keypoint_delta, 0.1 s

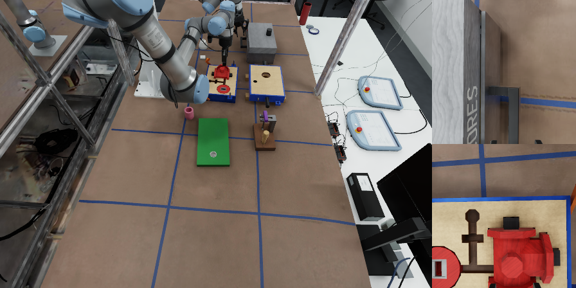R 60 836 1193, 0 100 -1, 11 1 99, 42. L 181 870 1559, 24 97 -1, -97 24 4, 42. Camera 986, 1 82 58, 100 -1 0

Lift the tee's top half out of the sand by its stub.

R494510500501500504500500496 L500500500505499500496501500
